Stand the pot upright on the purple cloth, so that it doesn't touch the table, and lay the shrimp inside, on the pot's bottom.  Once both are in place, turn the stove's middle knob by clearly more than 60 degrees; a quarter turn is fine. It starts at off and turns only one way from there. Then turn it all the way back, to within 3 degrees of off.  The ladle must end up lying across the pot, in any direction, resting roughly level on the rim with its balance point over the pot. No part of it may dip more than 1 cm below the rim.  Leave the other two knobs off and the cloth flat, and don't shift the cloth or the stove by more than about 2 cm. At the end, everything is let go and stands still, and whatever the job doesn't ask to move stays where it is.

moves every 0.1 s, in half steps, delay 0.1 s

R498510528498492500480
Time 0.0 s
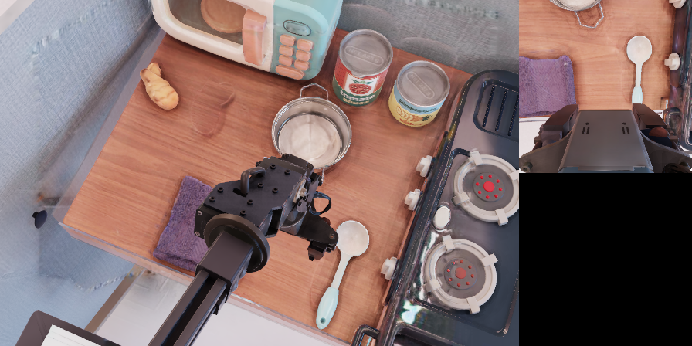C568 R508663299510599502408509539052

R496520562496484498480
R495526574494482498489
R491528578494480498500
R493528578496482498500
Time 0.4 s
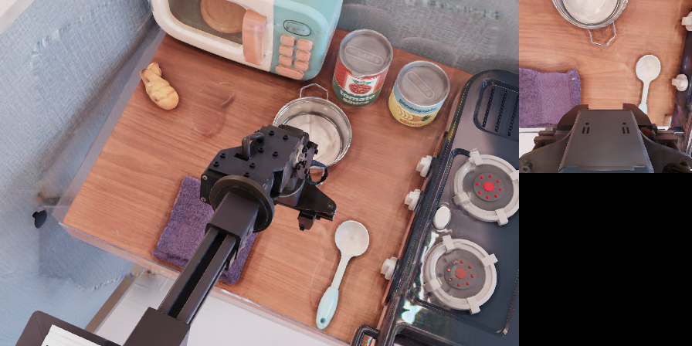C568 R507666310511599500405510530033

R493530576496482498500
R491534574494480498500
R491534574494480498500
R491532570494482498500
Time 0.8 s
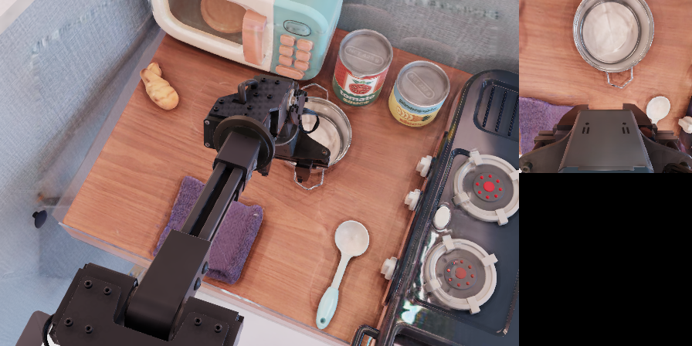C568 R507671325513599500403513521033

R491524546496486498500
R492524536496488500500
R494524534496488500500
R496526532498490498500
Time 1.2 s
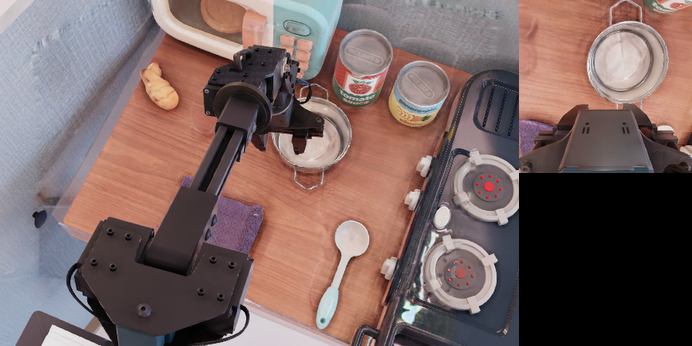C568 R506675332513599499402513515033

R494524528498492498500
R494518524498492500500
R493514522498492500500
R493514520498492500500
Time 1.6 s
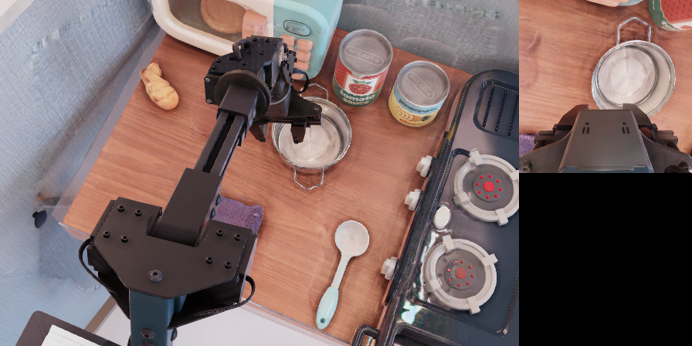C568 R506678336514599498402514511033

R493514520498492500500
R495514518498494500500
R495512516498494498500
R495510512
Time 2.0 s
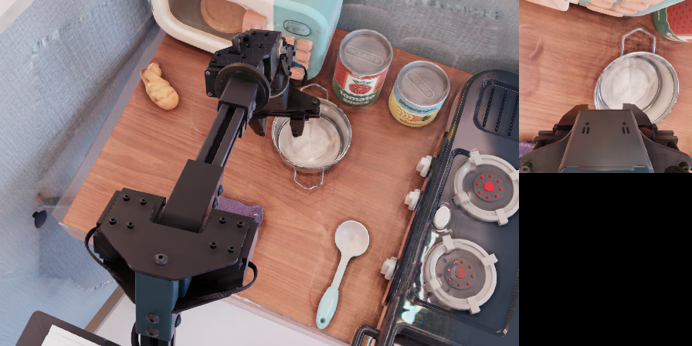C568 R506679338514599498401515509033

R493506508
R494506506
R496504506
R496504506
R496504506
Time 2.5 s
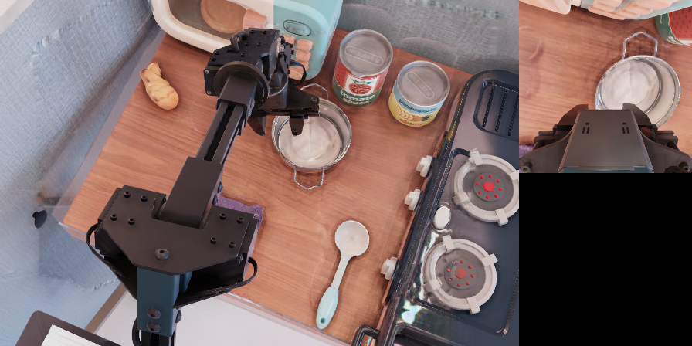C568 R506680339515599497401515508033

R496504504
hold
hold
hold
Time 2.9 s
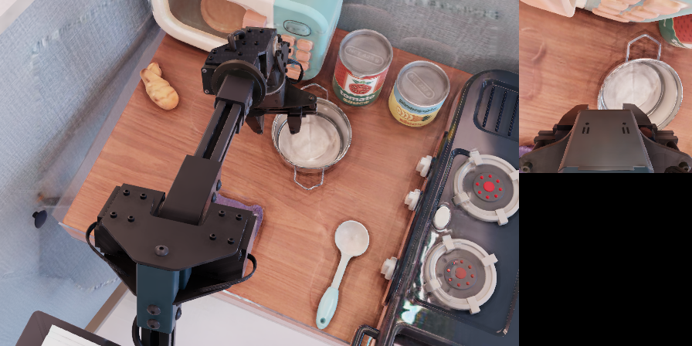C568 R505680339515599497401515507033

hold
R502516498
R504528496500502500500
R504530496
R504526496
R502516496
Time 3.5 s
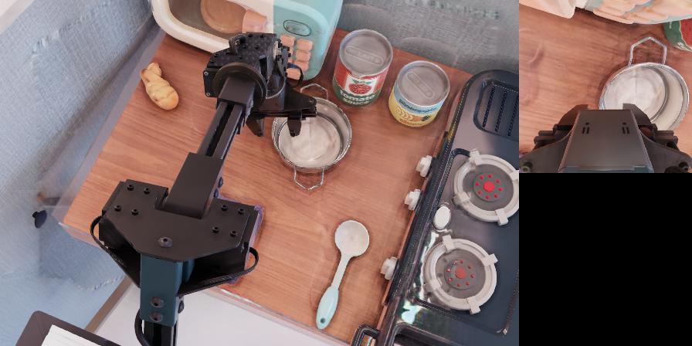C568 R506684340515599497401515506033

R502514494
R502516496502504502500
R504518496
R502520494
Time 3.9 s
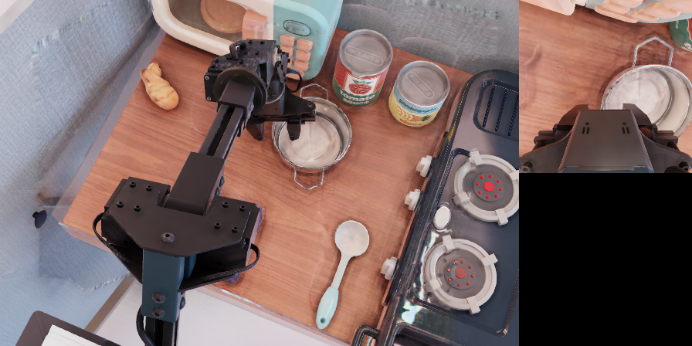C568 R506686340515599498401515505033

R502520494
R500514496
R500508496
R500504496
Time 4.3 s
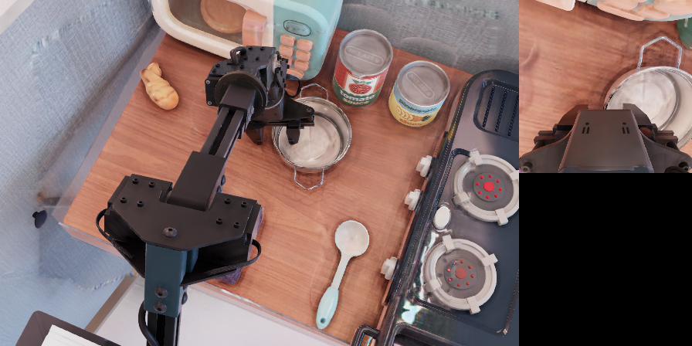C568 R505689340515599497401515505033

R500504498
hold
R502504498
hold
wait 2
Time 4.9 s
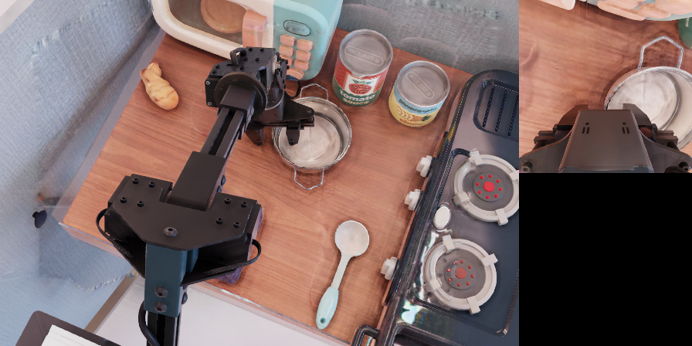C568 R505689339515599498401515505033

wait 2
R500500498500502500468
R500498498500502500468
R500498500500500498482
R500498500500498500491
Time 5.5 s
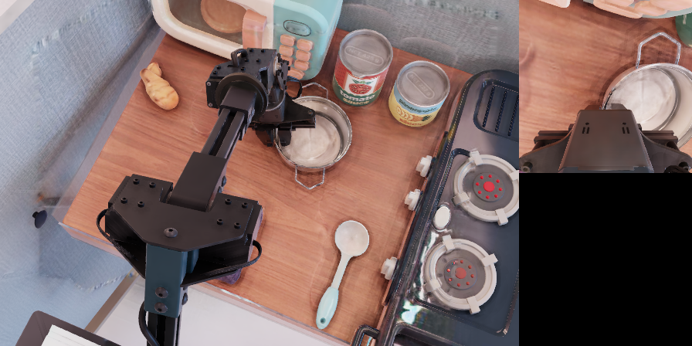C568 R506689339515599497401515506010

R498500500500500500491
R500498500500500500491
R503462492
R507426482
R484438467
R462454463
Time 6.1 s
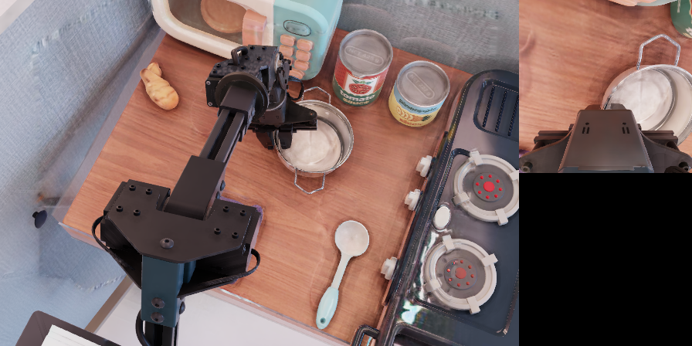C568 R506682335515599495401515506009

R450472461
R444480462
R438484462506496500492
R441486460506496500492
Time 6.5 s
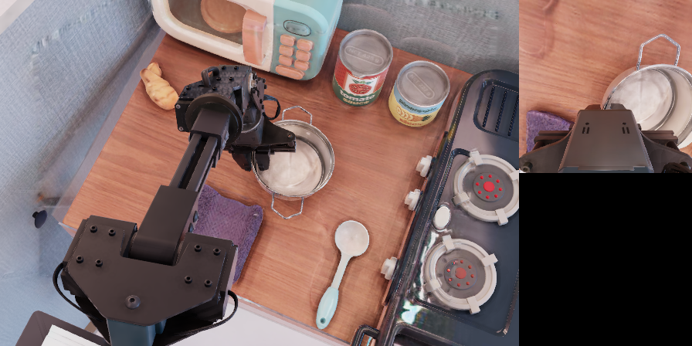C568 R496680325514599494401515507009

R441488460
R441490460
R446492464
R463492478
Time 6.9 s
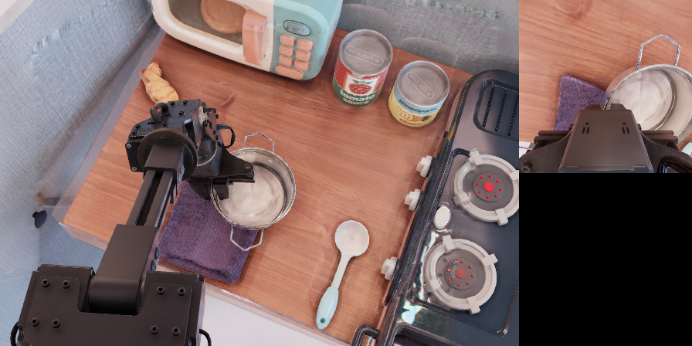C568 R485680316514599495401514508009

R471494482
R473498484
R473498484
R477498488
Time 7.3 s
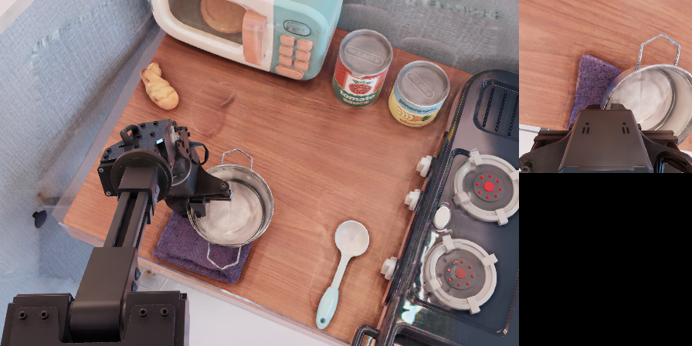C568 R480680313514599495401514508009

R483496491
R484496493
R486496493
R486496495
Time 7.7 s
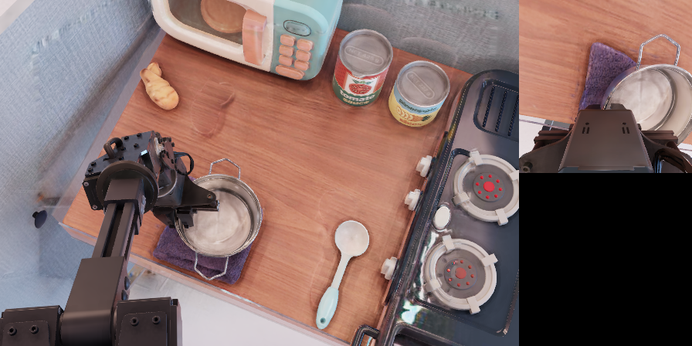C568 R477681310514599495401514507009

R486496495
R488496495
R492496499
R496496502
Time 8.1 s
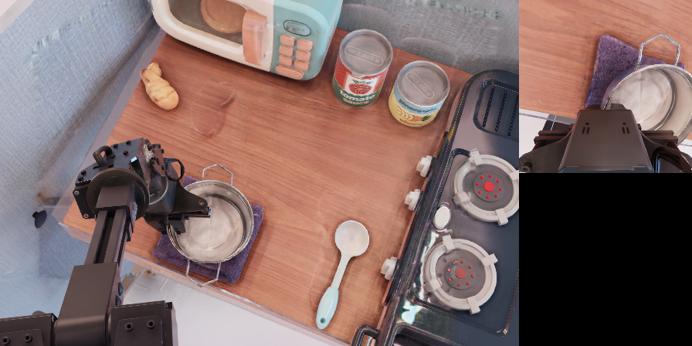C568 R475681309514599495401514507009

R498494504
R498494502
R498494504
R498494504
R500496502
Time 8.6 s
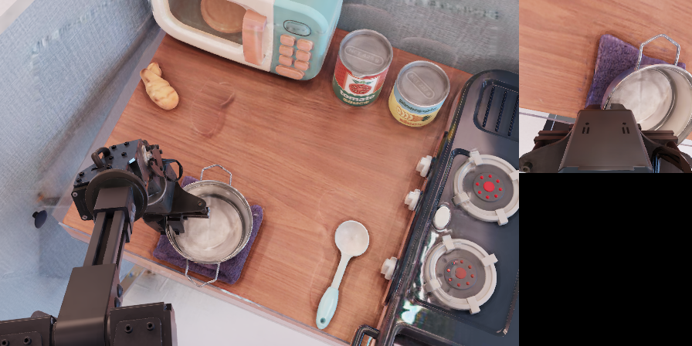C568 R475681309514599496401514507009

hold
hold
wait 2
R498510500
R500516500
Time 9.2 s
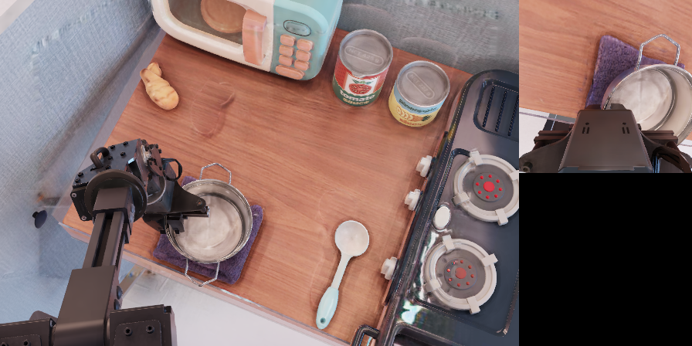C568 R475681309514599497401514507009

R500520496
R500514496
R500514496496500498492
R500518496
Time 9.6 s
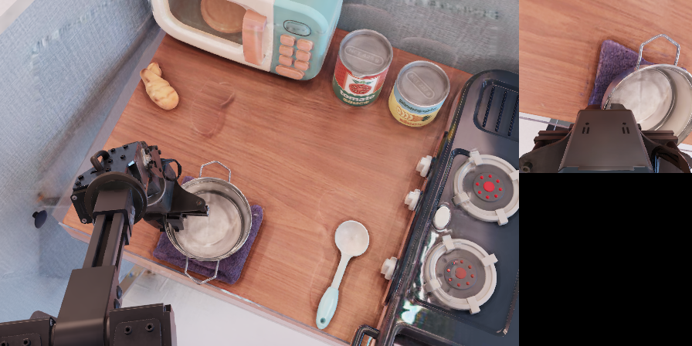C568 R475682310514599499401514508009

R500520494
R502520494
R502516496
R500510496
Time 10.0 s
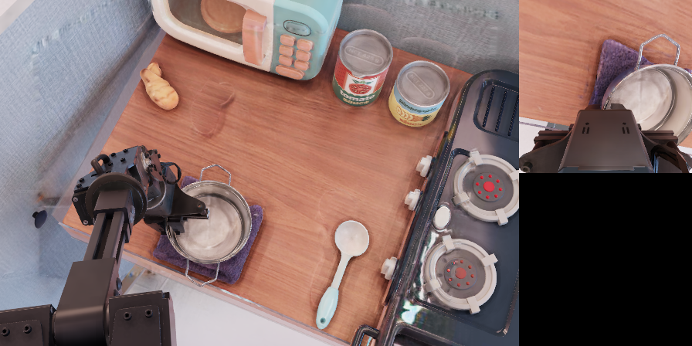C568 R474684310515599499401515507009

R500508496
R500506496
R500506496
R500506496
R500506496
R500504498
R500504498
hold
R500500498498500500520
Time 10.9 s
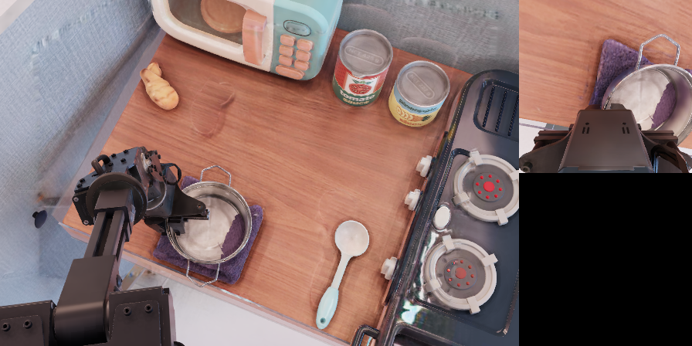C568 R475685310515599499401515507009

R500500498498500500520
R500500498498500500515
R500496500
hold
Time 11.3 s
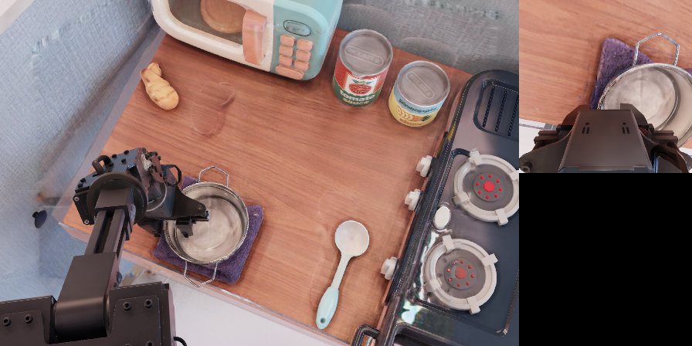C568 R475686309515599498401515507028

R500496502
hold
R498460504502498502517
R495422508504498502517
R493436542506486504510
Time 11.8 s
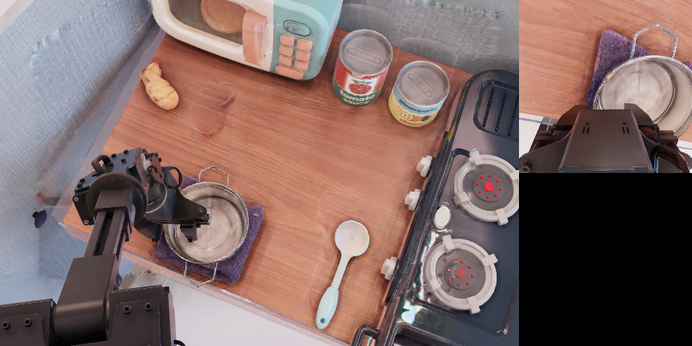C568 R475681308517598494402517506043

R489466571505474508500
R493488552502482504500
R495502546498482504500
R492504564498474506500
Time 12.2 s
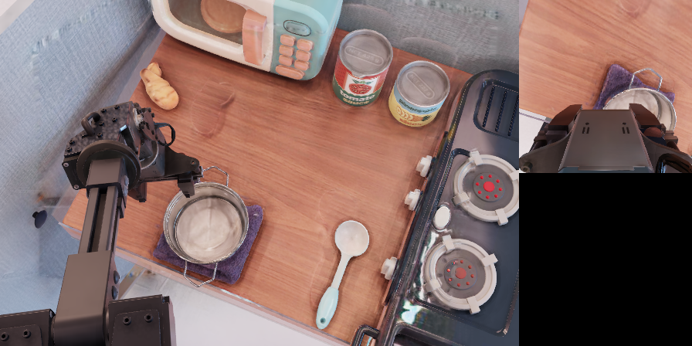C568 R472675319513599500401513489045

R495506552498482504500
R497508550498482504500
R496508562498476506500
R497508550500484504500
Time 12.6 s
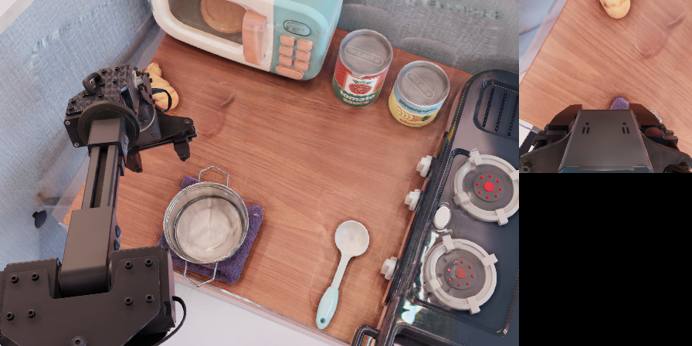C568 R470676329510599501404510474045

R497512548498482504500
R494510564498474506500
R499512550498482504500
R499514546498484504500
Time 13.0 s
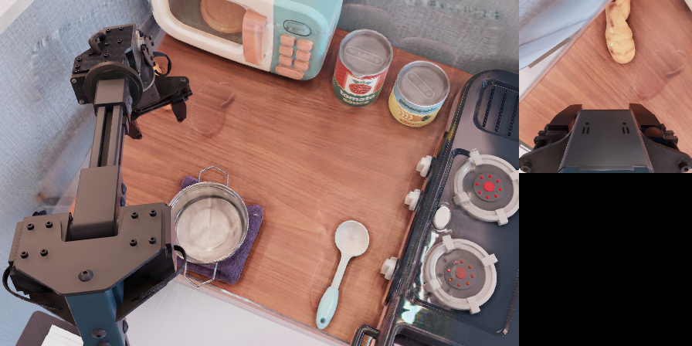C568 R469677340507600501409507459045

R497512550498480506500
R497514550500482506500
R500510528498490502500
R503510522500494502500
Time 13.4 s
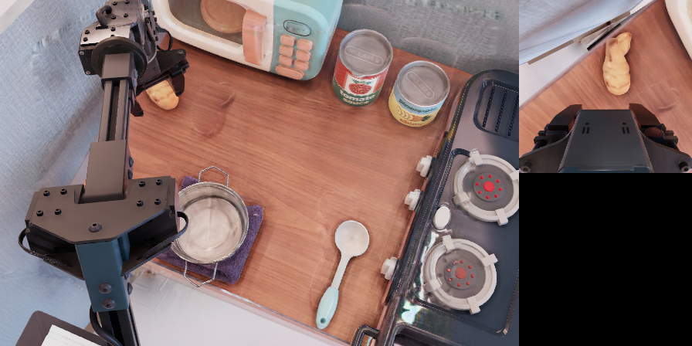C568 R468680349504600500415504448045

R500510524500492502500
R500512524500494502500
R503512520498494502500
R501508516498494502500
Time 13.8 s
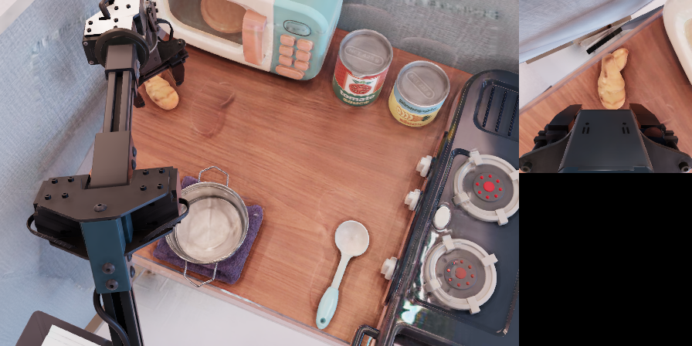C568 R467682353503600500418503443045

R503508514500496502500
R503506514500496502500
R501506516500494502500
R503508512
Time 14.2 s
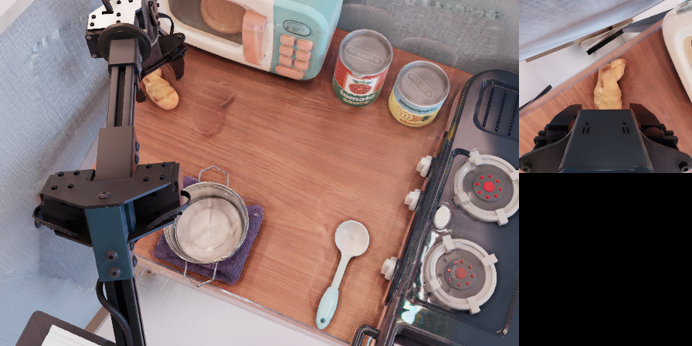C568 R467683355503600500419502441045

R504504506
R504500502
R504498502
R504498502
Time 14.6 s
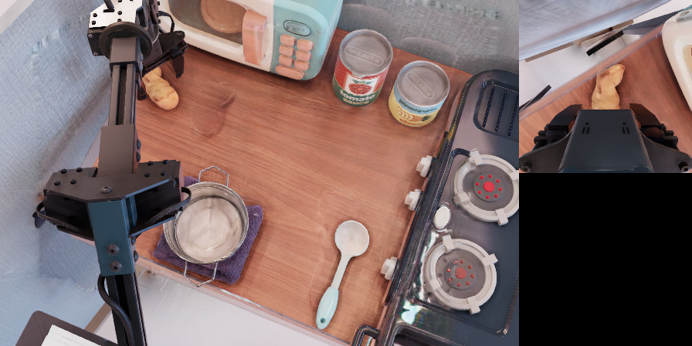C568 R467684356503600500420502440045

hold
hold
hold
hold
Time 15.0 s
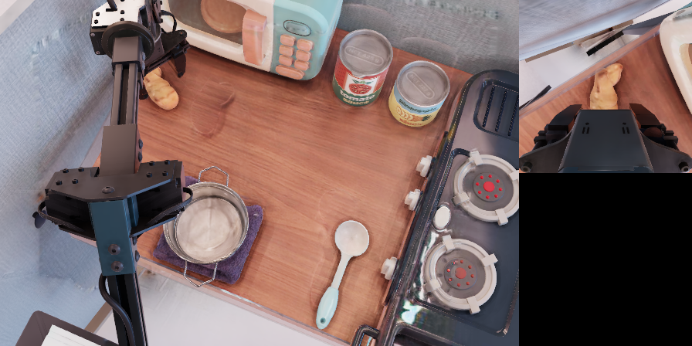C568 R467684357502600500420502440045

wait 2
R500512500
R500522500
R500526498
R500522500
R500518500
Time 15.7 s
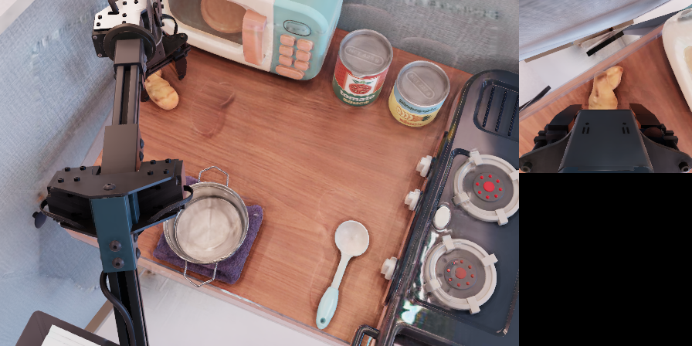C568 R467686357502600500420502440045

R500520498
R500520498
R500520496
R500514496
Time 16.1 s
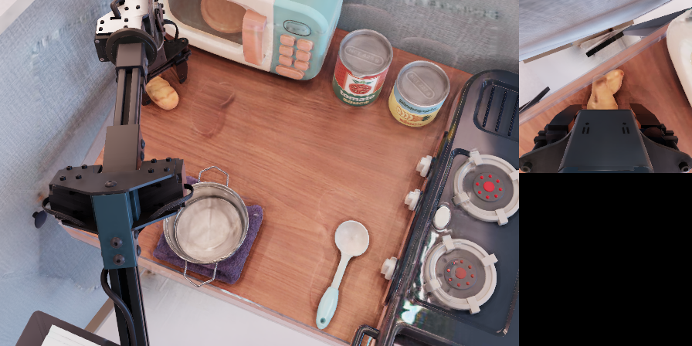C568 R467689357502600500420502440045

R500508498
R500504498
R500504498
R498504498
R500504498
hold
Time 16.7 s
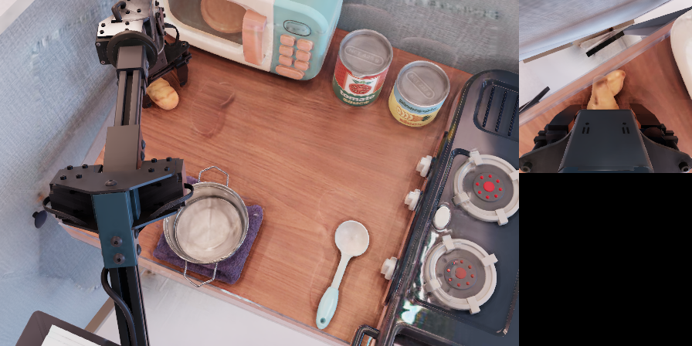C568 R467690357502600500420502440045

hold
hold
R500500500500500500460
R500498500500500500460
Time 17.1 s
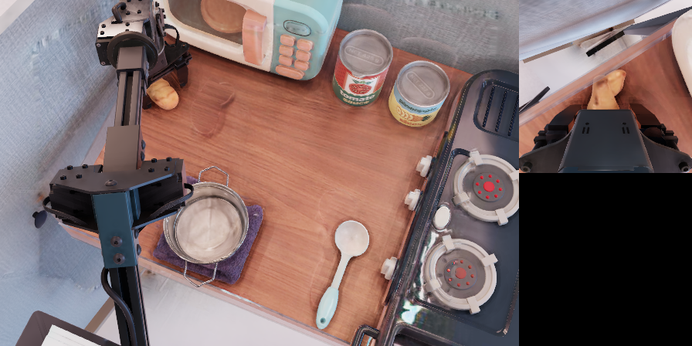C568 R467691357502600500420502440038

R500496502502500500469
R500500500500500500471
R500498500500500500471
R500498500500500500471
R500456502
R500412504504500500490
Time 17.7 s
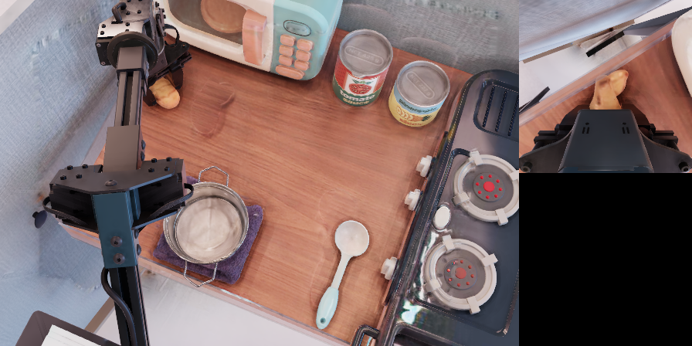C568 R467691356502600499420501440030

R509422479502506498490
R519434459506514498490
R520454447504514498490
R526472442502516496490
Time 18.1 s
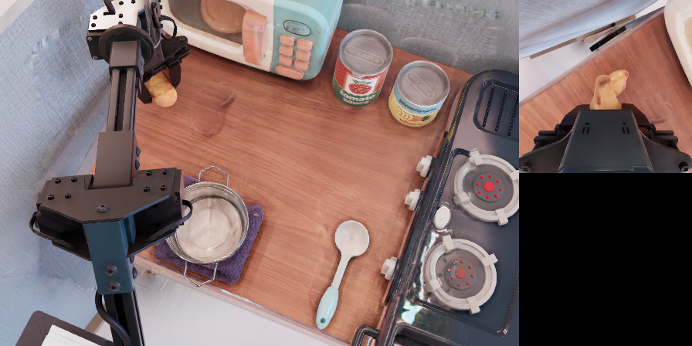C568 R468679350502600498418501443030

R528476438502518496490
R524480435502518496490
R526482436502518496490
R526486434502516496490
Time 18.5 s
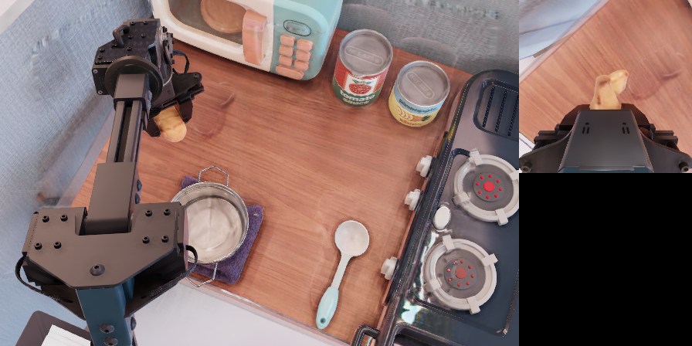C568 R472676337503600498412501453030

R526486436502516496490
R528488434502518496490
R528492434502518496490
R526492440502516496490
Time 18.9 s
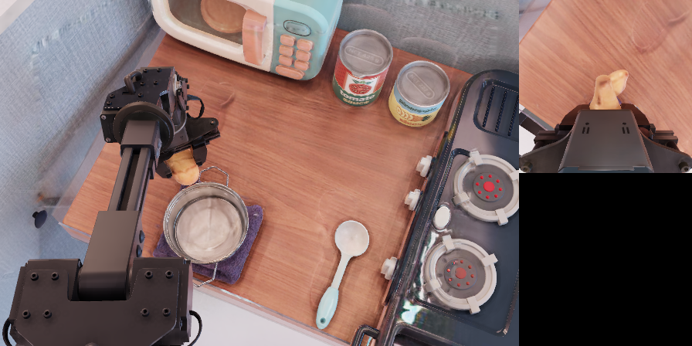C568 R478675321504600497407503464030

R518492463502510496490
R516496471504508498490
R514504471502508498490
R514504471502508498490
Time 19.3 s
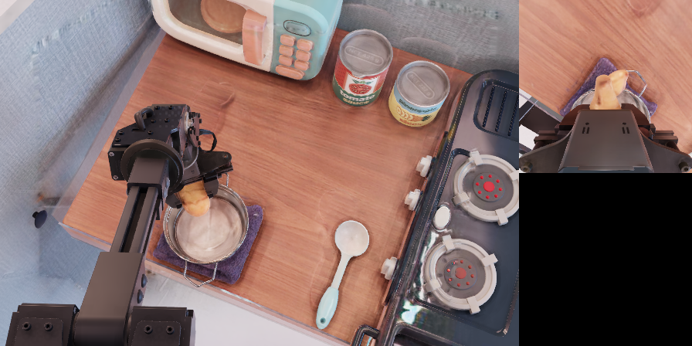C568 R481676314505600497405504469030

R511502479502508498490
R509500483502508498490
R509500487502506496490
R509500487
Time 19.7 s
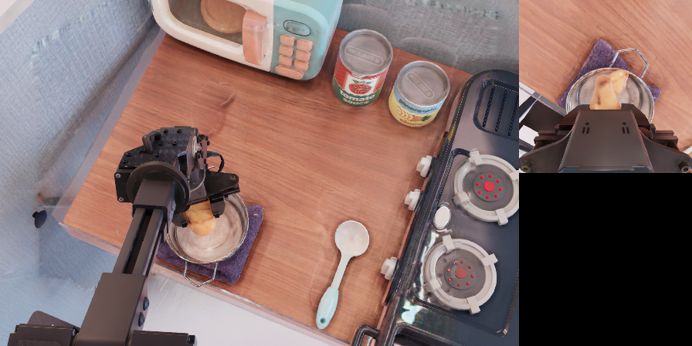C568 R482677310505600498404505472030

R509498487
R507500486500504498490
R507498490
R504498496
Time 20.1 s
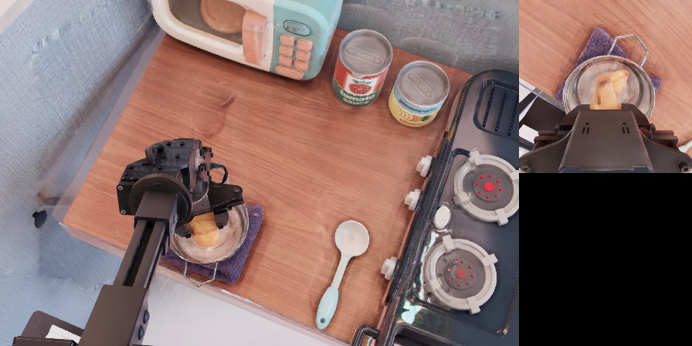C568 R483677307506600497404505474029

R504496500
R504498500
R504498500
R504496500
R502496502
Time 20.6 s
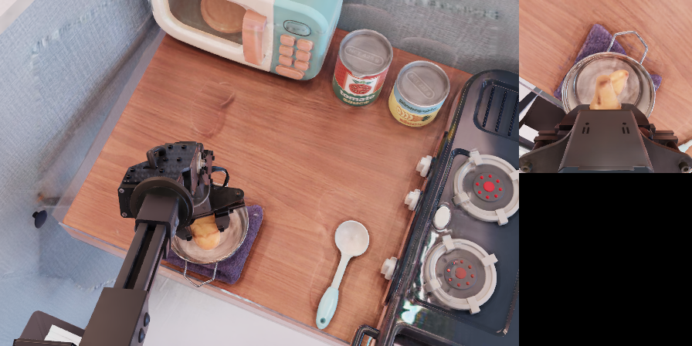C568 R484677307506600497404505474029

hold
hold
hold
R500516500
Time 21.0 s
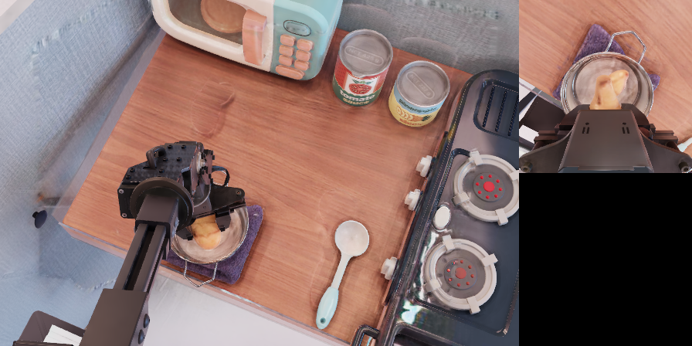C568 R484677307507600497404506474029

R500530500
R500536496
R500532496
R500528494
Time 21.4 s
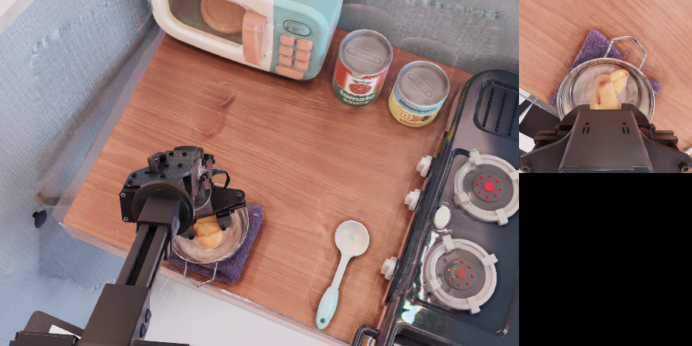C568 R484680308507600501404507474029

R500516496
R498516496
R498518496
R500520496
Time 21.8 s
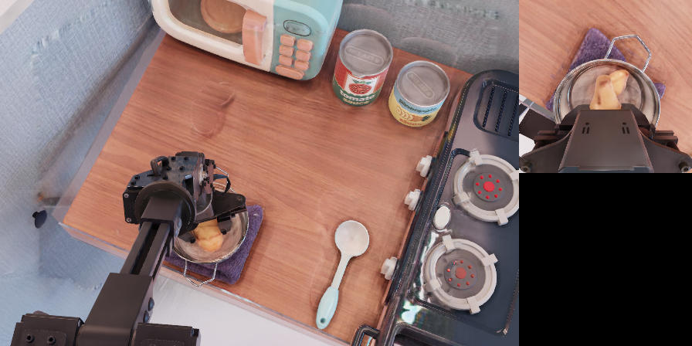C568 R484683308507600501404507475029

R500520496496500502490
R498518498
R498512496
R500506498
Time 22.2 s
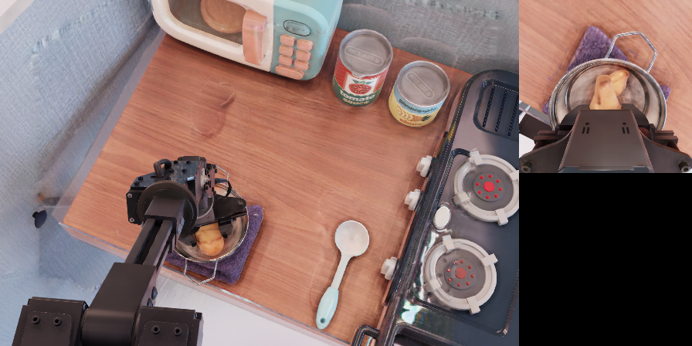C568 R484686307507600500403507475029

R500506498
R498504498
R498504498
hold
hold
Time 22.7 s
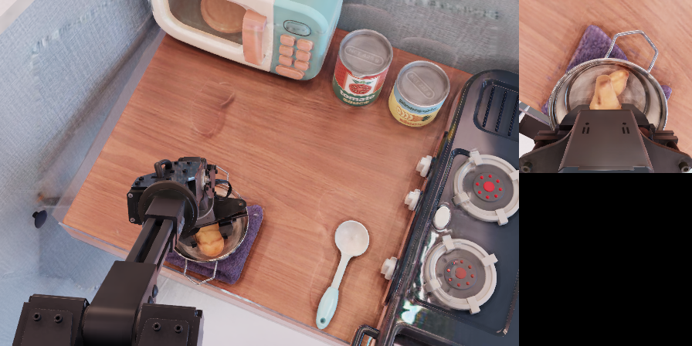C568 R484686307507600499403507475029

hold
hold
R500500500500500500514
R500500500498500500508
R500498500500500500505
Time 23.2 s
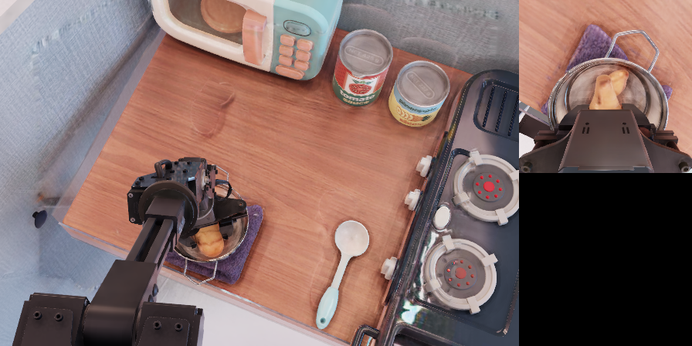C568 R484687307507600499403507475034

hold
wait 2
R500458502
R498416506502500502500
R526432502508514503500
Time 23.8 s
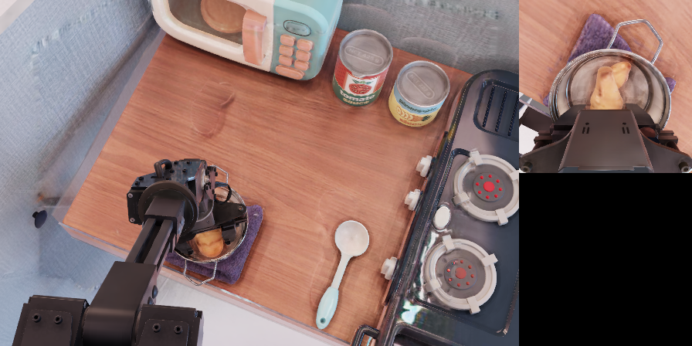C568 R484684305507600494403505475037

R556466496510526501500
R551488491504522500500
R551500485500522502500
R561502482502528504500
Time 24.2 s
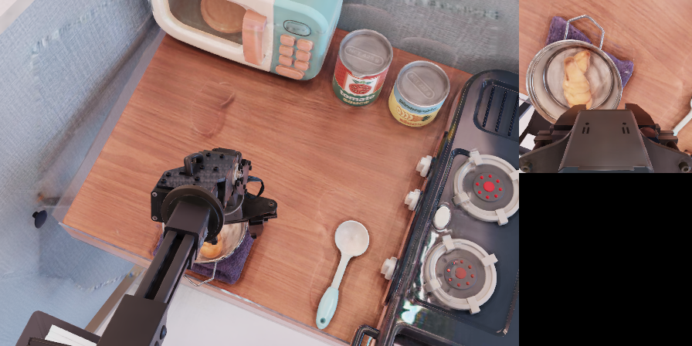C568 R493677305507600498401506488037

R551502485502522502500
R553506485502524502500
R561510482502528502500
R553508487502522500500
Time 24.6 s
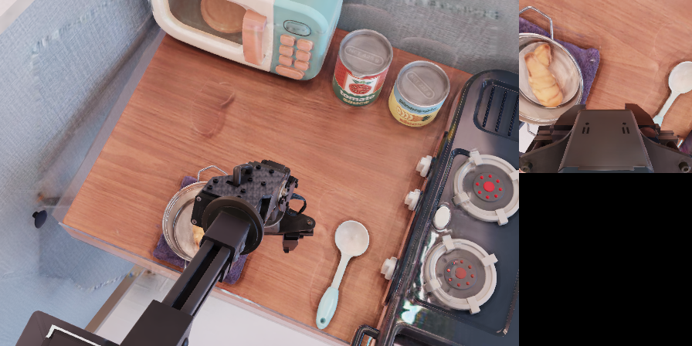C568 R505677301504600498400504508037

R551512485502522502500
R553512487504522502500
R553512489502522500500
R532506496502514500500
